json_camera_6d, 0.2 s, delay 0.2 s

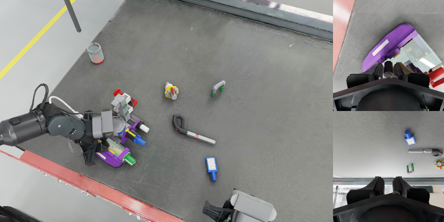R 178 206 556, 31 -37 88, -92 -33 18, 14. L -199 102 743, 31 38 87, -16 -88 44, 18. Camera 760, 0 -49 -87
{"right": {"position": [0.178, 0.206, 0.556], "rotation": [-0.225, 0.868, 0.442, -0.925, -0.333, 0.185], "gripper": 0.014}, "left": {"position": [-0.199, 0.102, 0.743], "rotation": [-0.938, 0.278, 0.209, -0.163, -0.882, 0.442], "gripper": 0.018}}

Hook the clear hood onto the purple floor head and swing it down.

{"right": {"position": [0.178, 0.206, 0.556], "rotation": [-0.224, 0.869, 0.442, -0.925, -0.332, 0.184], "gripper": 0.015}, "left": {"position": [-0.198, 0.101, 0.745], "rotation": [-0.957, 0.262, 0.127, -0.162, -0.842, 0.515], "gripper": 0.000}}
